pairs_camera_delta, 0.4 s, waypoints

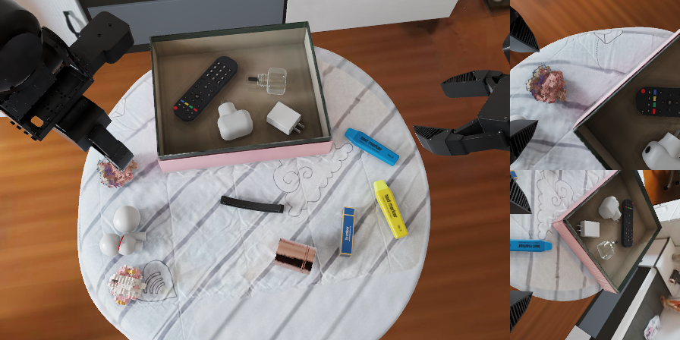R 245 -83 682, -58 -11 81, 58 -75 31, 79. L -227 -30 730, 6 33 94, 82 53 -23, 73. Camera 754, 0 -39 -92

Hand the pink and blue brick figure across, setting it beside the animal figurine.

R: position x=+0 y=+0 z=+0 grip=-1 | L: position x=-2 y=-2 z=-4 rotation rx=+0.2 ry=-0.5 rz=+0.4 grip=+1
